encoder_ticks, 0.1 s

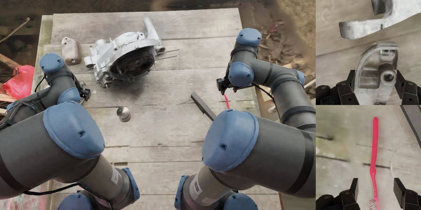R joints 71 -76 112 -116 -96 -212, 483 -317 70, -20 -5 -98, -22 98 0, 53. L joints -62 -104 -124 -42 90 219, 472 362 19, 0 0 -100, 19 98 0, 57. Camera 72 1 979, 35 0 -94, 0 -100 0
2851,1185,3320,731,952,-367,53,1340,867,634,1569,3073,4534,57

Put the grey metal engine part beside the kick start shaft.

2851,1185,3320,731,952,-367,51,1340,867,633,1569,3073,4535,23
